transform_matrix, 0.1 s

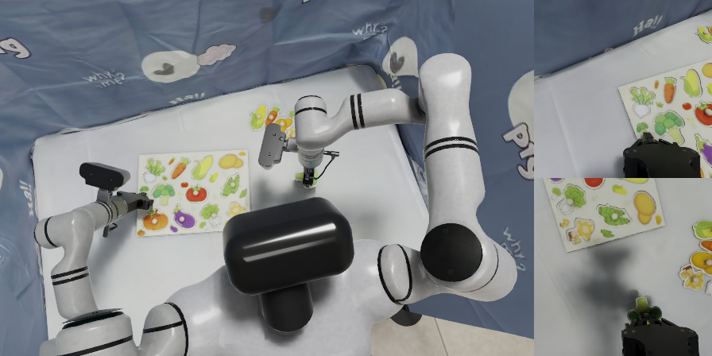R 264 -156 50, -5 -10 -99, 91 -42 0, 12. L 322 287 14, 36 -20 -91, -50 -87 0, 0. Camera 39 17 950, 26 -7 -96, -24 -97 0
right matrix: 0.420 0.906 -0.049 0.264 0.901 -0.422 -0.102 -0.156 -0.113 -0.002 -0.994 0.050; gripper: 0.012
left matrix: 0.789 -0.498 0.359 0.322 -0.454 -0.867 -0.205 0.287 0.414 -0.001 -0.910 0.014; gripper: 0.000

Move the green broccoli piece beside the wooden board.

right matrix: 0.265 0.964 -0.032 0.260 0.958 -0.267 -0.100 -0.141 -0.105 -0.004 -0.994 0.050; gripper: 0.000
left matrix: 0.793 -0.498 0.351 0.320 -0.454 -0.867 -0.205 0.287 0.407 0.003 -0.914 0.013; gripper: 0.003
